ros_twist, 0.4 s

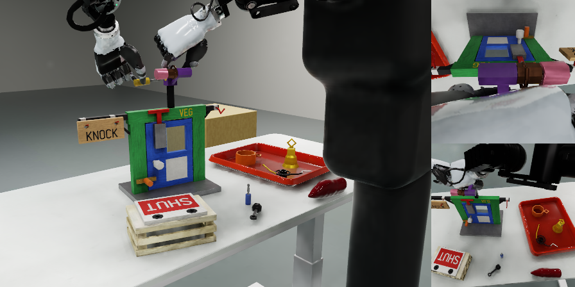R 482 108 308, 29 0 -96, 13 99 4, 11, tips -29 109 192, -38 154 214, -42 112 160, -63 117 152, -84 123 145. L 532 171 290, -29 -66 -69, 95 -14 -27, 14, tips 23 123 188, 24 176 198, 32 129 148, 54 134 141, 75 138 136. Camera -334 658 391, 74 -62 -25, -64 -77 0

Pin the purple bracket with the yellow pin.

right_twist: {linear: {x: 0.000, y: 0.000, z: 0.000}, angular: {x: 0.00, y: 0.00, z: 0.00}}
right_gripper: {position: 0.000}
right_thumb: {thumb_x: 0.000, thumb_y: 0.000, thumb_z: 0.000}
right_index: {index_x: 0.000, index_y: 0.000, index_z: 0.000}
right_middle: {middle_x: 0.000, middle_y: 0.000, middle_z: 0.000}
right_ring: {ring_x: 0.000, ring_y: 0.000, ring_z: 0.000}
right_little: {little_x: 0.000, little_y: 0.000, little_z: 0.000}
left_twist: {linear: {x: -0.027, y: 0.003, z: 0.013}, angular: {x: 0.21, y: -0.02, z: -0.08}}
left_gripper: {position: 0.000}
left_thumb: {thumb_x: 0.000, thumb_y: 0.000, thumb_z: 0.000}
left_index: {index_x: 0.000, index_y: 0.000, index_z: 0.000}
left_middle: {middle_x: 0.000, middle_y: 0.000, middle_z: 0.000}
left_ring: {ring_x: 0.000, ring_y: 0.000, ring_z: 0.000}
left_little: {little_x: 0.000, little_y: 0.000, little_z: 0.000}
